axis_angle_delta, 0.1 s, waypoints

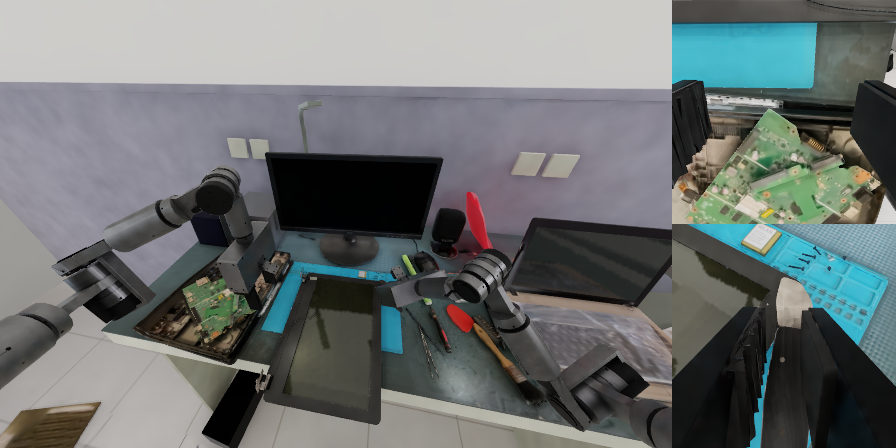R 647 -149 58, 63 24 -74, 36 -93 0, 17. L 587 182 118, -2 -6 -100, -98 18 1, 72. Base. Camera 210 1 578, 83 0 -56, 0 -100 0

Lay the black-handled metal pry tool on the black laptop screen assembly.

right position: -1.1 6.4 -0.3; rotation: 0.58 0.42 0.70 0.1; gripper: 0.0
left position: 0.0 0.0 0.0; rotation: 0.76 -0.12 0.63 0.6; gripper: 7.2
base: 0.0 0.0 0.0
